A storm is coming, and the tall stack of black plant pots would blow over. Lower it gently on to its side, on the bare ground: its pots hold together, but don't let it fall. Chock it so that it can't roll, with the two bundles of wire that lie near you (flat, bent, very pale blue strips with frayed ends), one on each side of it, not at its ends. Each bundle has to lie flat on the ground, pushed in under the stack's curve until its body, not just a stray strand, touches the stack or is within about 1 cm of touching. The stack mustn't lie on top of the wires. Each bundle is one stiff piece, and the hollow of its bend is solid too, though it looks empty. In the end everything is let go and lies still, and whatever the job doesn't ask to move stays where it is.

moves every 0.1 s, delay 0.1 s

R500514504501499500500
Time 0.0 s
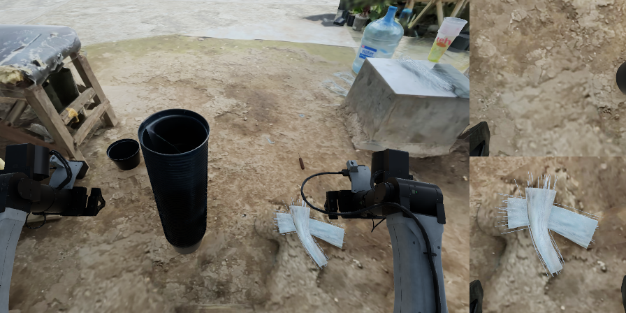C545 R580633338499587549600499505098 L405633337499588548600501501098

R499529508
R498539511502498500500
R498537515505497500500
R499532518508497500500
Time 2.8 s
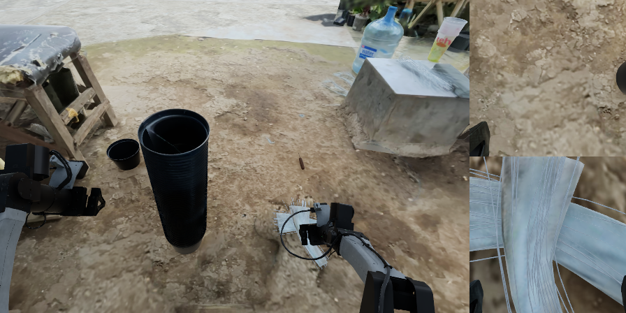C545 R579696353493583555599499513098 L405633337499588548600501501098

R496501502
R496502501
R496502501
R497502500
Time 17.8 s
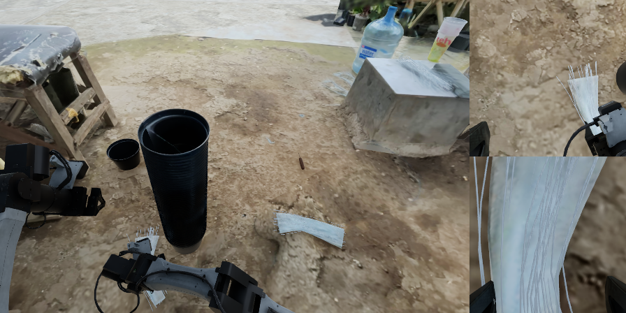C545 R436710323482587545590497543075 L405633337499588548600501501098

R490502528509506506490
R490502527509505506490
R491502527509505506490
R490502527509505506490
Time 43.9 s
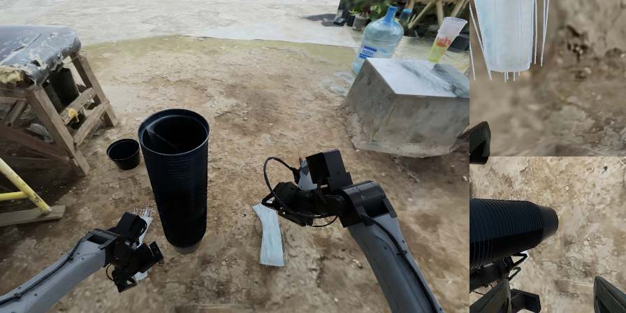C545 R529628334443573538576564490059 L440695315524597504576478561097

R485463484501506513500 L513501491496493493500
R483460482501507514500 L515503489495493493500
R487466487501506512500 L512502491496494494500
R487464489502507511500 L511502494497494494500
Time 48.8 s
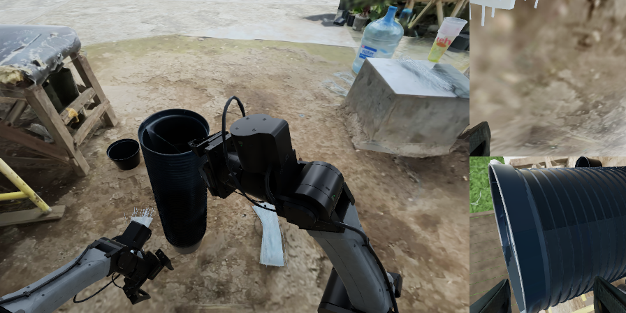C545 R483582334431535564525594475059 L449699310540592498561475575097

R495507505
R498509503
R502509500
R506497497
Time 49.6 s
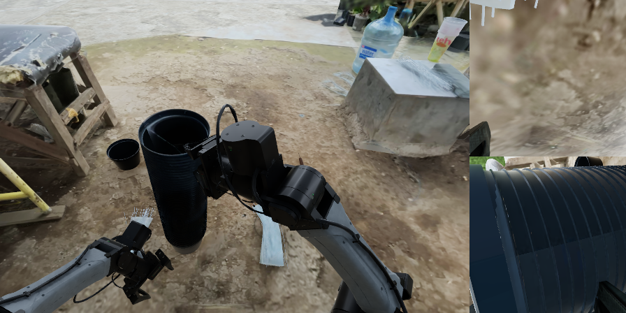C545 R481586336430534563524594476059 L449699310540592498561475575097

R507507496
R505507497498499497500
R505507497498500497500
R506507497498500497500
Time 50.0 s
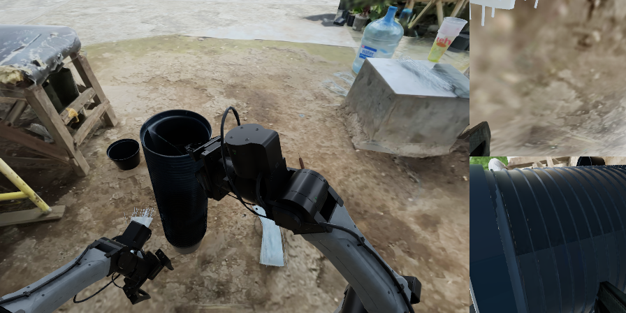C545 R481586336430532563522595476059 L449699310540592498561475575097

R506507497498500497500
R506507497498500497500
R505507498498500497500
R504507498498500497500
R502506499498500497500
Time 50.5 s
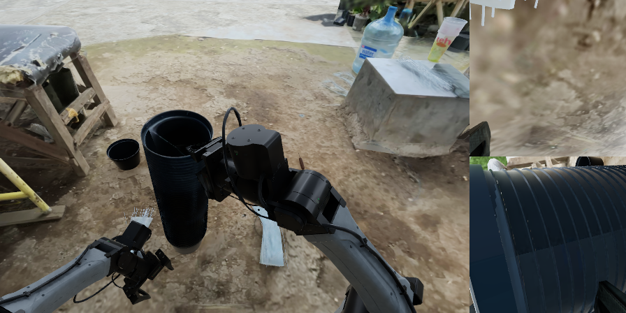C545 R482586335430533563523594476059 L449699310540592498561475575097

R501506500
R500505501
R500505501
R500505501
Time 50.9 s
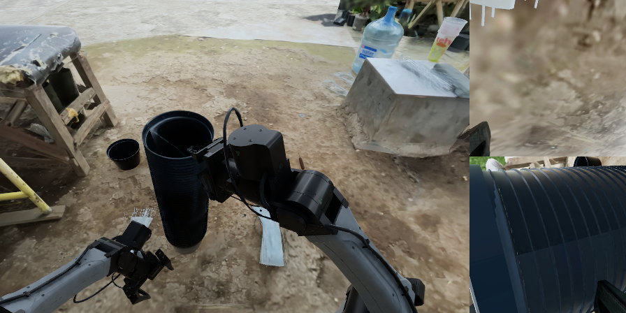C545 R483587335430534563524594476059 L449699310540592498561475575097

R498505502
R498504502
R498504502
R498504502
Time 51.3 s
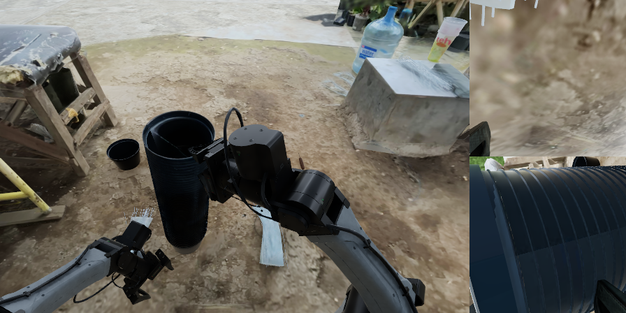C545 R483587335430535563524594475059 L449699310540592498561475575097

R498504502
R498504502
R498504502
R498504502
R499504502
R499504501
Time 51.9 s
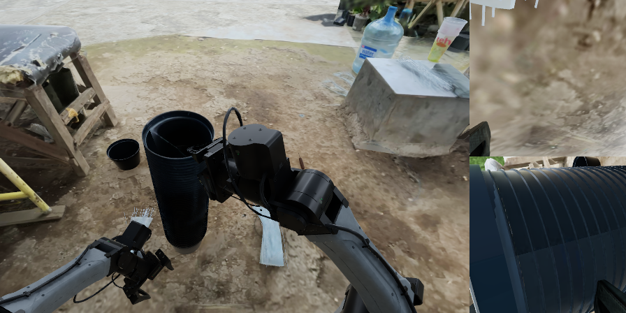C545 R483587335430534563524594475059 L449699309540592498561475575097

R500504501
R500504501
R503504498
R505503495499499499500
R509503490498498498500
R514502485497497498500
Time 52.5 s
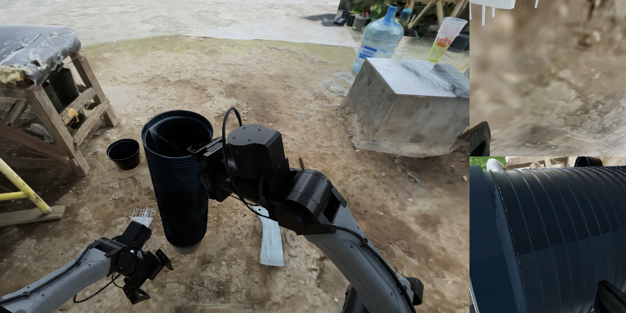C545 R482587335430534563524594476059 L449699309540592498561475575097

R519502479496497497493
R522502476496496497493
R525504471496495497491
R526505469495495497494
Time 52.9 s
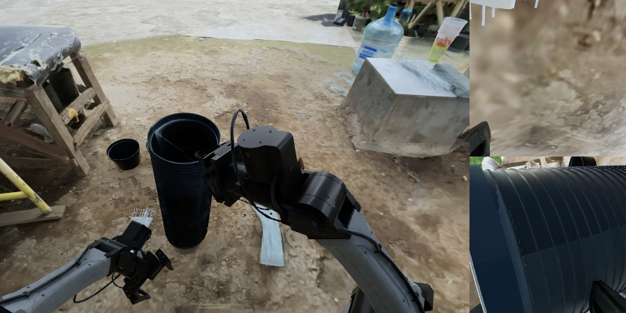C545 R487587332430536561526593474052 L449699309540592498561475575097

R527506466495494497491
R527507466494494497493
R527508464494493497491
R528507463494493497494
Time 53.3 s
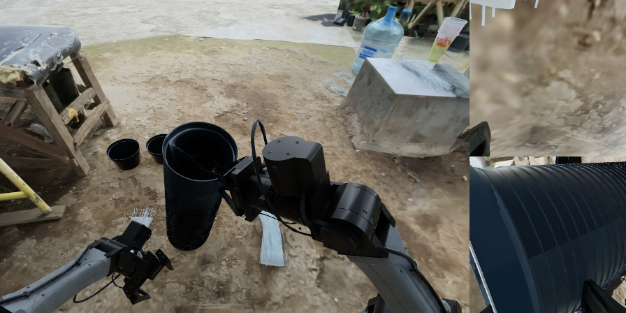C545 R496589323429542557531591471041 L449699309540592498561475575097

R528504463495492499492
R527502463496492501494
R526499463497492503492
R525497465498493504494
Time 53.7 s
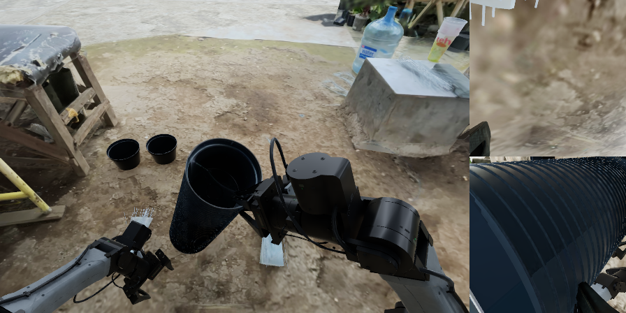C545 R506595313430552549539585465031 L449699309540592498561475575097

R524496466499493506493
R523495467501493509495
R522493467503493511494
R522489468504493513500
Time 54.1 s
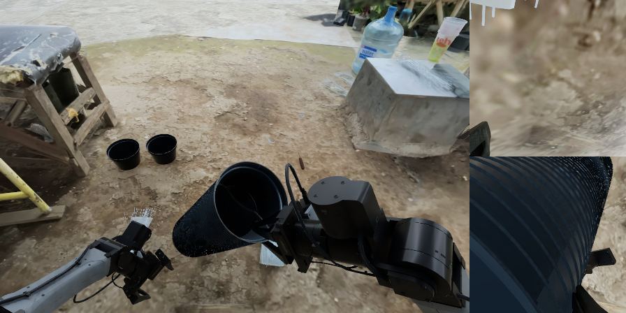C545 R516604303432562540547578459022 L449699309540592498561475575097

R518486472505494514495
R513482476507494516500
R506475483509495517500
R503470487510495519500
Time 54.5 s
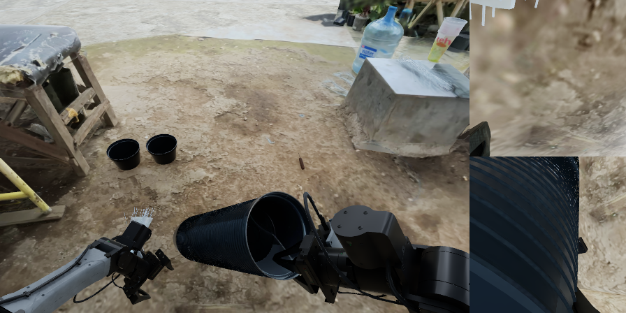C545 R527613293434568532552573455017 L449699309540592498561475575097

R499465490511496521500
R496464492512495521500
R496463494512496521500
R493460497513496521500
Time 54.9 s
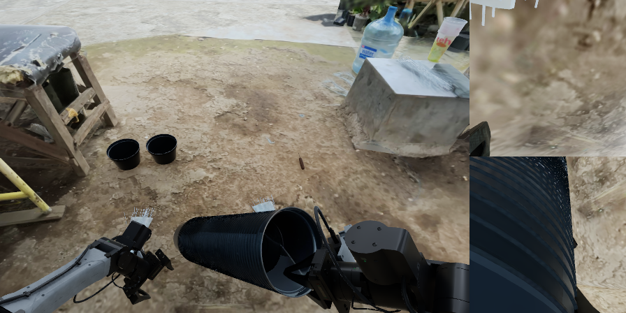C545 R531617288434569529553571454017 L449699309540592498561475575097

R492460498513497521495
R492460498514496520495
R493460498514497520500
R493460498513497521500
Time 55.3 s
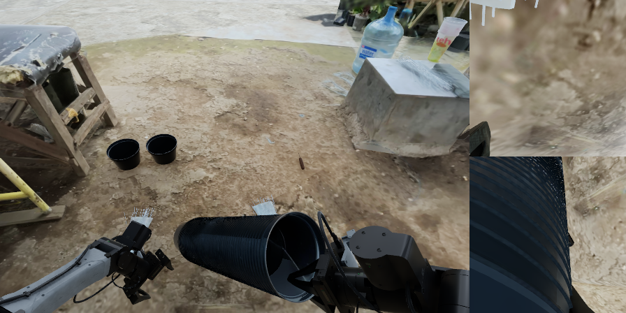C545 R533619287433569528553571454013 L449699309540592498561475575097

R493460498513497521500
R491459500513497521487
R489457501514497521487
R488455503514497521495
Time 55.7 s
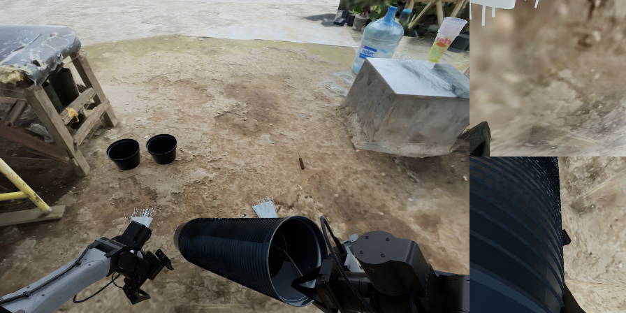C545 R534620285433569527554571454006 L449699309540592498561475575097

R489456503514497520495
R488455503514497520495
R488455502514497520495
R488456503514497520495
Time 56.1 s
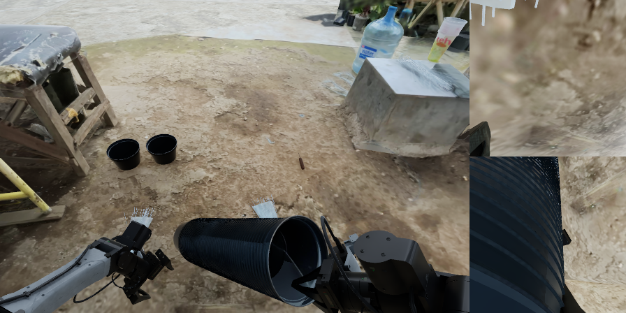C545 R534620285433569527554571454006 L449699309540592498561475575097

R488457504513498520495
R486458505513498519495
R485458505512497518495
R485460507512498517495
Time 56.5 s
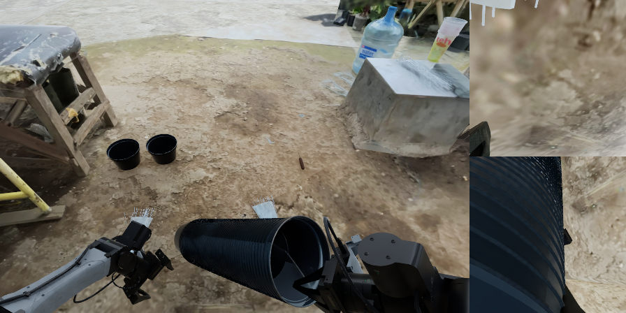C545 R535619285432567528552572455006 L449699309540592498561475575097

R483464509510498516495
R481467510510498515495
R481467510511498515495
R482468510511497514495
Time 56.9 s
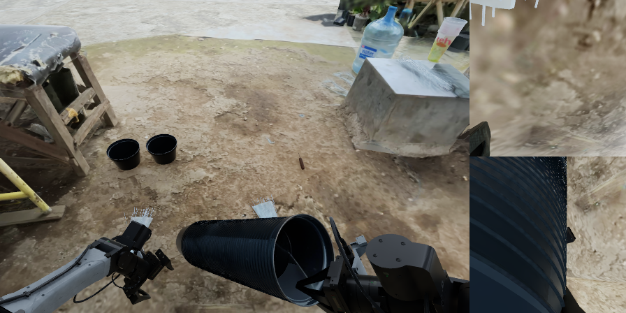C545 R536618284431566529551573454006 L449699309540592498561475575097

R482468511511498514495
R482469511510498514495
R482469510511498514495
R482469510511498513495
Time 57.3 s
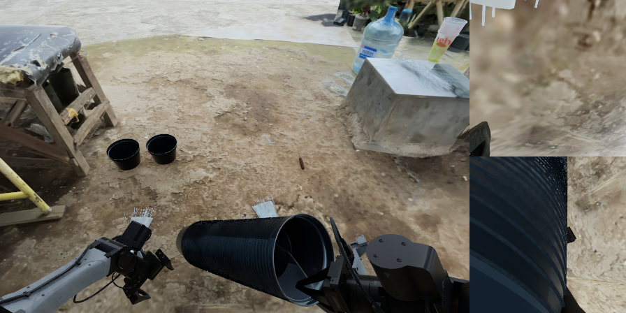C545 R536618284430566529550573454006 L449699309540592498561475575097

R488475507513498515495
R495480505514499517495
R503488501516500520495
R507492500518500521495
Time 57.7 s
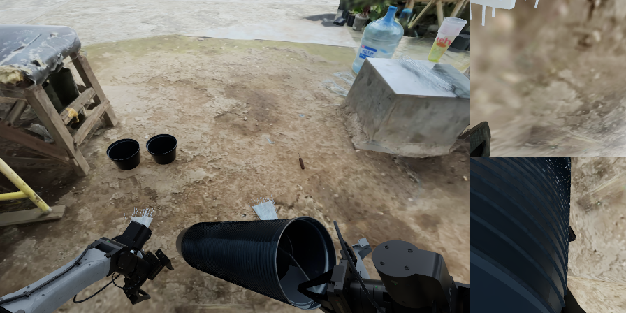C545 R537619282428563529549576457006 L449699309540592498561475575097

R504489505519501520495
R500483511518504521495
R495475515517507523495
R491472520519508523495
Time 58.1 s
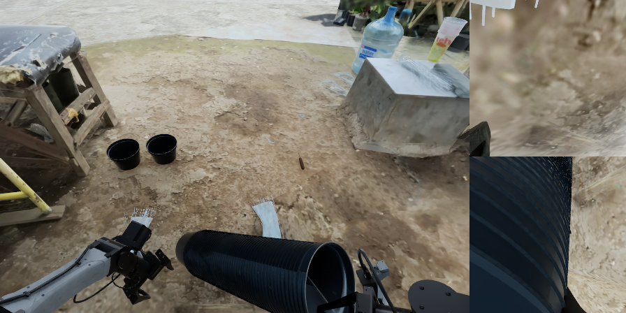C545 R546627275422556529545582465006 L449699309540592498561475575097

R489468521520508522495
R487464523520508522495
R484459526520507520495
R485458527521507520495
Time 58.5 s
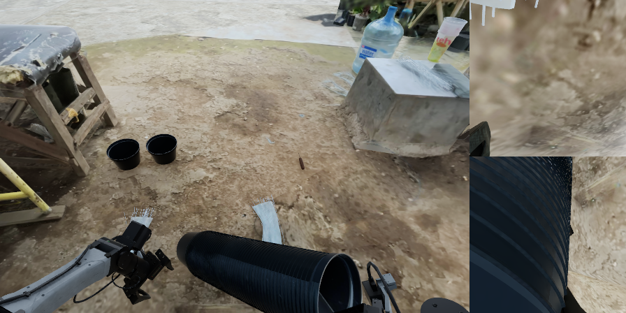C545 R550631273420551532540585465006 L449699309540592498561475575097

R485456527522507521495
R487456527523508522495
R487454527524508523495
R484451529523508522495
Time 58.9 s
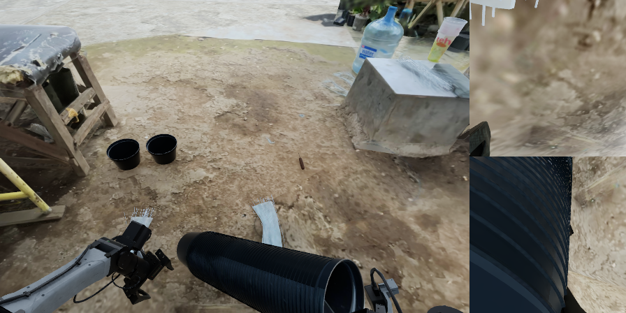C545 R551634272419548532538586466006 L449699309540592498561475575097

R482448530522508521495
R480445531522508520495
R480445531522508520495
R480445531522508520495
R480445531522507520495
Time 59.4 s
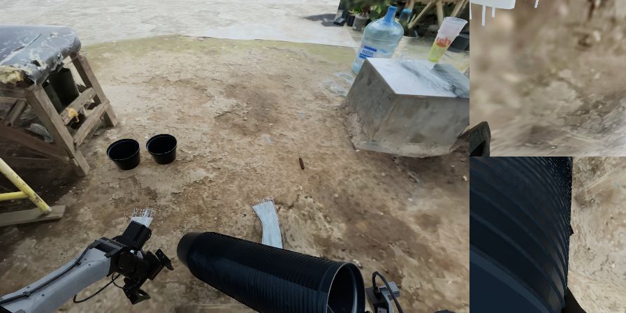C545 R552635271418547533537587467006 L449699309540592498561475575097

R481444530522507520495
R483443528521507521495
R485442527520508521495
R486441527519508522495
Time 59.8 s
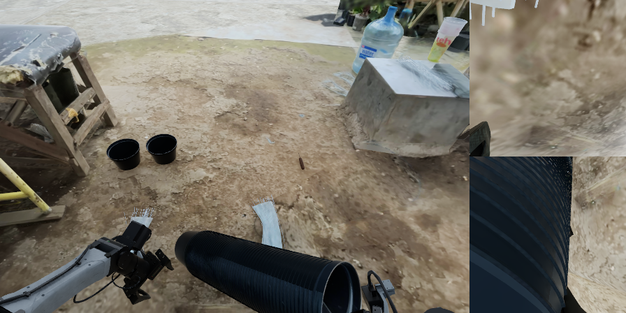C545 R551636272418547533538587469006 L449699309540592498561475575097

R486441526519508522495
R486441526519508522495
R486441525518508522495
R486441524518508522495
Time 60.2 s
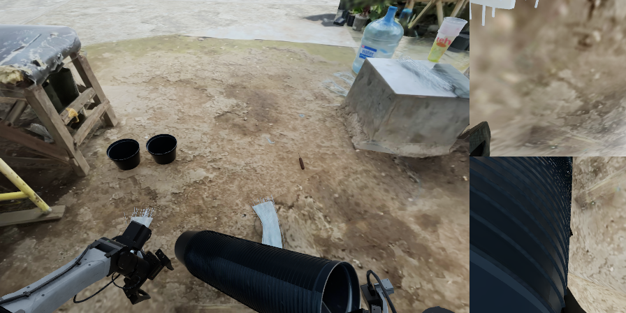C545 R550636273418547532538587470006 L449699309540592498561475575097

R486441524518508522495
R486441523518507522495
R487441523518507523495
R487441522518507523495
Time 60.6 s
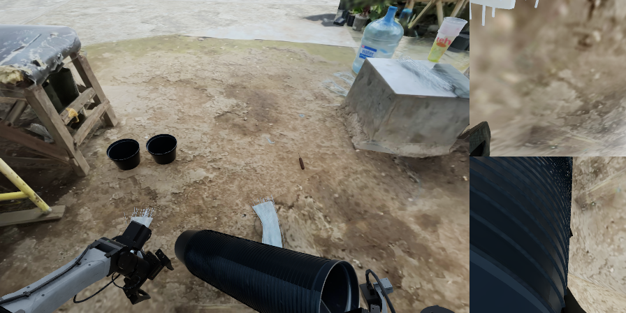C545 R550636273418547533539587470006 L449699309540592498561475575097

R487441521518507523495
R487441520518506523495
R487441519518506523495
R487441517518504523495
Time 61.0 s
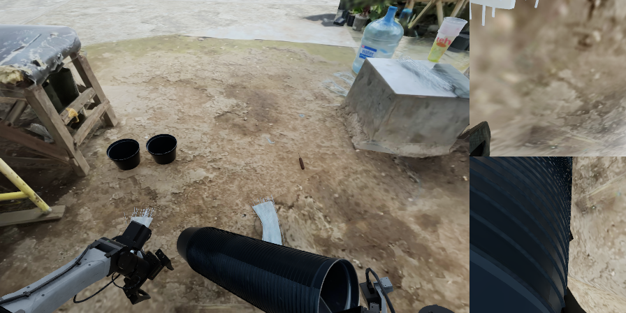C545 R550636274419548535538587470006 L449699309540592498561475575097

R486441515517503523495
R485440513517501524495
R483440510516499524495
R482440508516498524495
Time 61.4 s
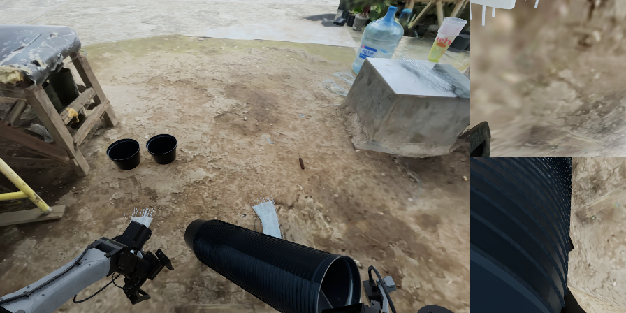C545 R551636276422548540538587469006 L449699309540592498561475575097

R482440507516497525495
R482440507516497525495
R482440507516497524495 L507500507499501500500
R481440507516497524495 L513499515
R482440508516497524495 L521499525499502500500
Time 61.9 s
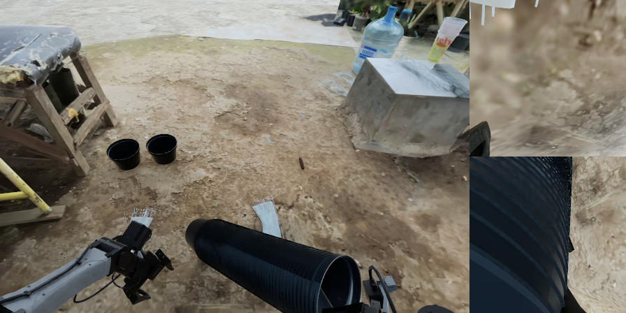C545 R551636277422548541538587470006 L450700310540592496562476575097

R481440508515497525495 L526497533500502499500
R482440508515498525495 L526497533501502498500
R482440508515498525495 L524497530500502498500
R481440509515499524495 L519498523
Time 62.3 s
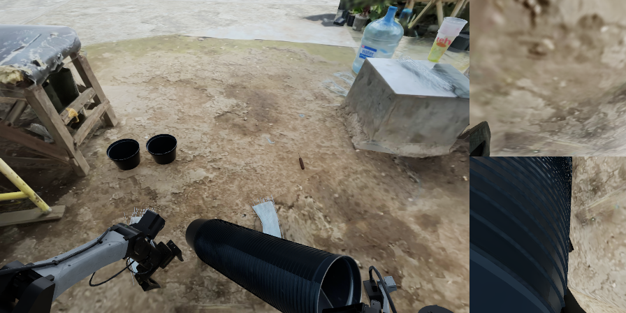C545 R551637277422548541538587470006 L456700318539592493564478573097

R481440509515499524495 L517498518
R481439511516500524495 L514498514
R482439512516501524495 L513498513501501498500
R483439514516504524495 L514498518502502497500
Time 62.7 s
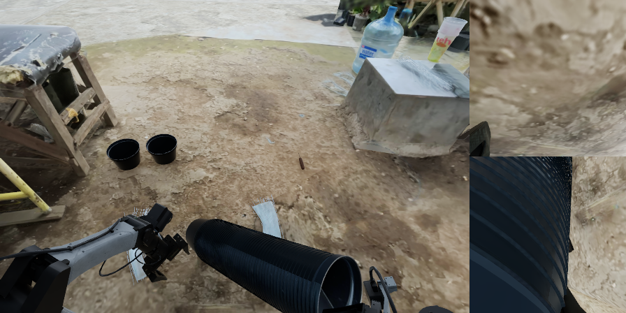C545 R551637276422548541538587470006 L460700323539592493565478572098

R484439516516506524495 L516498522503503496500
R486440518517508523495 L518498526503505496500
R487440521518509522495 L521498528503506496500
R488440522519510522495 L523498530503508496500
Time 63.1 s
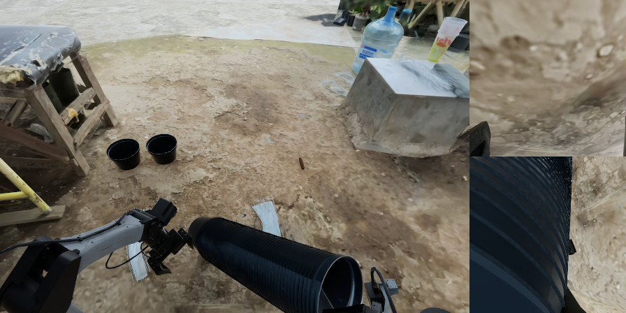C545 R552636277424548544536587467006 L463699329540592493566477571097

R489440523519510521495 L523498530502509496500
R489440524520511521495 L524499528501510497500
R489440524520511520495 L523500525500510497500
R490440525521511520495 L524500524500511498500
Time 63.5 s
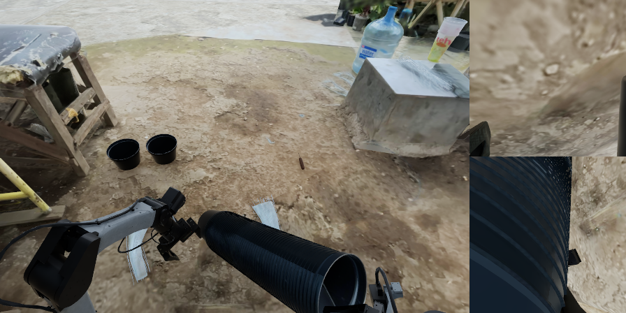C545 R553637278428548550532587464006 L468699339540591493571474566097

R490440525522510519495 L523501522499511498500
R490440525522510518495 L523501520498511498500
R490440525522509518495 L522502518498510498500
R489439524523507518495 L517502511498508498500
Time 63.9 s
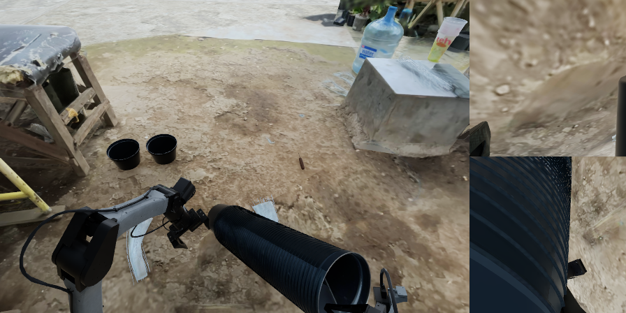C545 R553637279433548557529587461006 L475699348540591490576473559097

R489439524523505517495 L514502507498507499500
R488439523523505517495 L513502505498506499500
R489439524523505517495 L514503507498506498500
R488439524523505517495 L514503507499506498500
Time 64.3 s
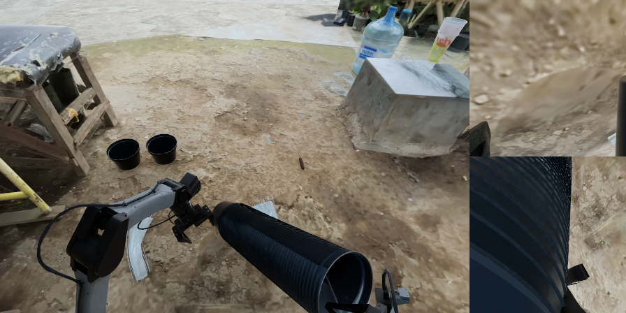C545 R554637280435548559527587460006 L478699351539591487579474556097

R488439523523504517495 L513503505499505498500
R487439523523503517495 L512503505499505498500
R487439523523503517495 L513503505499505498500
R487439523523503517495 L512504504499504498500
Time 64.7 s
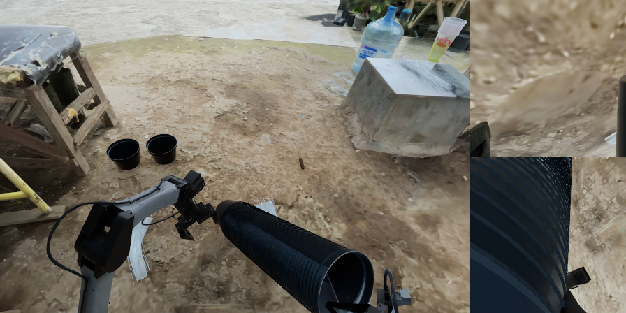C545 R554637280437548561527587459006 L480699353538591486580475554097

R487439522523502517495 L512504504499504497500
R487439521523502517495 L511503503499504497500
R487440521523501517495 L510503503499503497500
R486440521523501517495 L509503502499503497500
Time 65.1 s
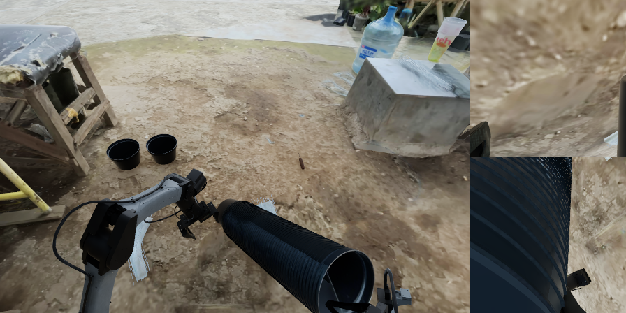C545 R554636281437548561527587459006 L481699355538591485581475552097

R487440520523501518495 L508503501499503497500
R487440520523501518495 L508503501499503497500
R487440520523501518495 L508503501499503497500
R486440520523501518495 L507503500500502498500
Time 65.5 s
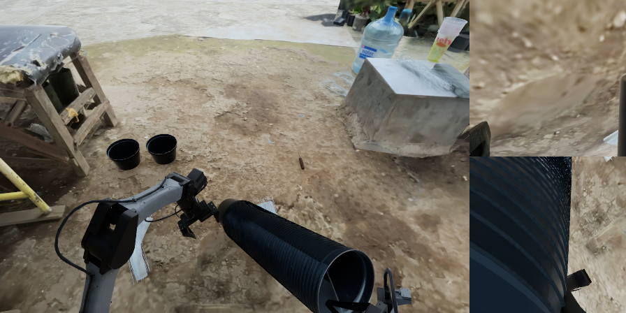C545 R554636281438548562527587459006 L482699355538591484582475552098

R486441519523501518495 L505502500
R486440519524500518495 L504501500
R486440518524500518495 L503500500
R486441518523500518495 L502500500
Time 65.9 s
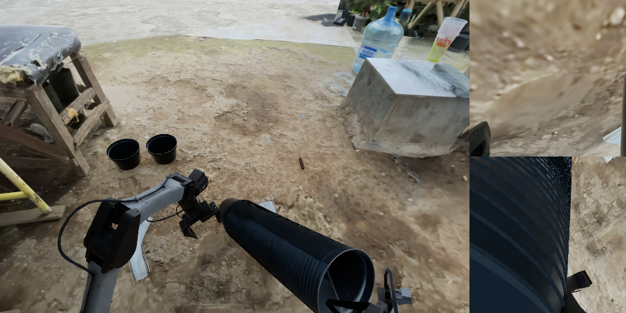C545 R555636281438548562526587459006 L483699355539591484582474551098

R486441518523500518495
R485440518524500518495
R485440518524499518495
R484442520524500517495 L488497493
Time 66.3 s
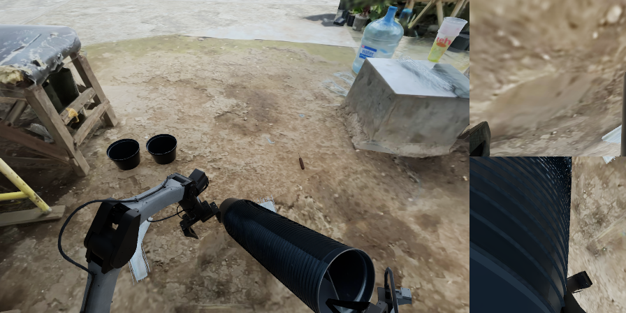C545 R555636281439548563526587459006 L483699355539590484582473550098

R482443523524500517495 L475494485
R480445528524500517495 L464491480499497501500
R477447533524500517495 L459481482501494500500
R476447535524500517495 L457477495502487501500
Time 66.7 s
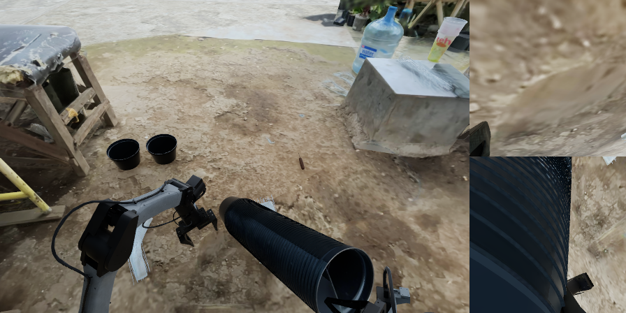C545 R554637283439548563526587459006 L479702348538590480583476550098

R475448536524500517495 L456481500501482503500
R475447536524500517495 L456487502499477505500
R475447536523500517495 L454492500498474508500
R474446535523500518495 L453493501497472509500
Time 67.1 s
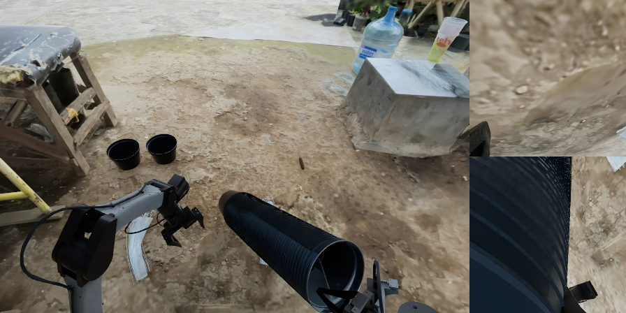C545 R552639288440547565526588460006 L468698347540590485575477562098

R474446535523501518495 L452492502498471509500
R473446535523501519495 L451492502498470509500
R473445534523500520495 L450493501497470510500
R473444533523500519495 L451493500497470510500
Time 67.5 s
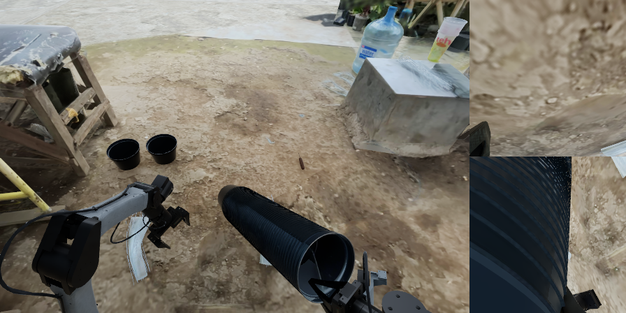C545 R549640293442546567526589462006 L456697347537592492558484580098

R474443533523500520495 L451493500496470510500
R475442532523500521495 L450494497496470510500
R474442531524499521495 L450494497495470510500
R474441530524498521495 L448495494495470511500
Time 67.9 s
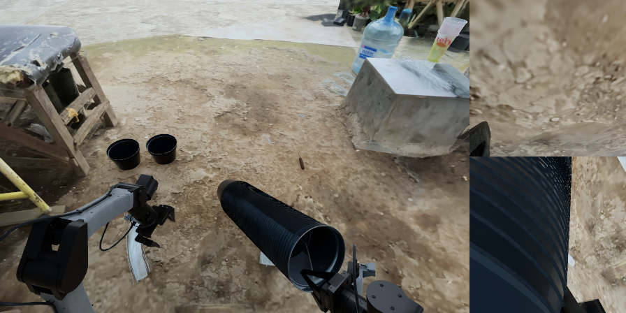C545 R546642299443544569524589462006 L444696348533594498535489593098

R473441530525497519495 L447496493494471511500
R472441529526496518495 L444499490494472510500
R471442528526495518495 L443501489494472510500
R475441524525495518495 L454501488495478509500
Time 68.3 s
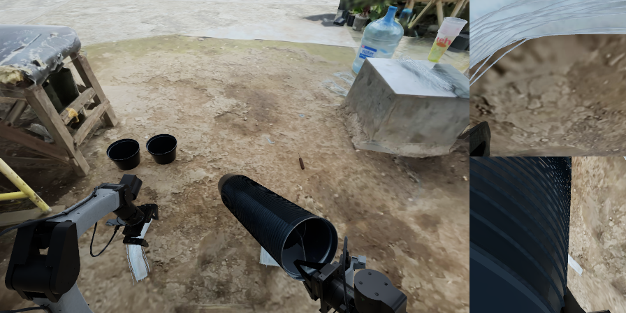C545 R543643305445543572522590462006 L430696349528596502511495599098

R474440523525495519495 L455501489495479509500
R473441523524495519495 L453501489496479508500
R474441521524494519495 L455501489496481508500
R473441523524495519495 L453502489495480508500
